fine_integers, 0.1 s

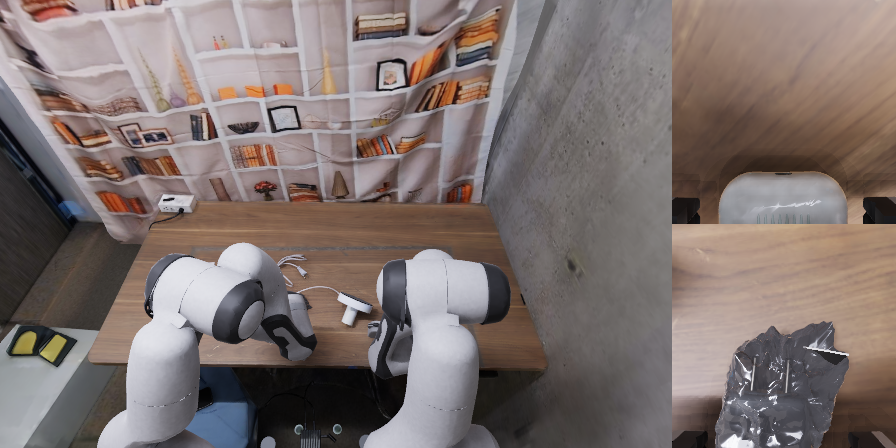R 379 -275 30, 17 -2 -99, -14 -99 0, 68. L 399 56 25, 28 -37 -88, 80 60 0, 78. Camera -130 -68 1141, 67 0 -74, 0 -100 0
37901,-27543,2993,31115,-2140,2617,6832,39947,5561,2458,11973,24104,-2923,7800

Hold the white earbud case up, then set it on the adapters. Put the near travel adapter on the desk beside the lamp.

38870,-27225,1736,31016,-2383,2696,6348,40190,5444,1741,11943,24058,-2989,7292
